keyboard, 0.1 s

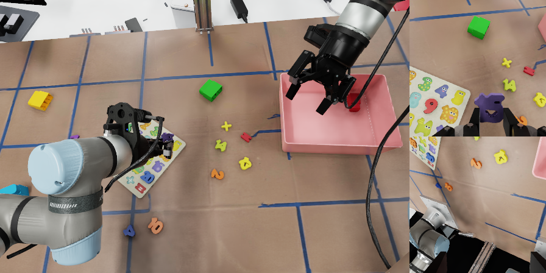R 189 530 301, -48 62 -62, 85 51 -15, 87. L -139 614 256, 35 82 45, 93 -23 -30, 28. Camera 808, -6 91 41, 100 6 0

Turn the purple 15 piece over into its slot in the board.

R> d24 r1 s6 i5 l4 L> a10 f20 k4 e4 j5 x28
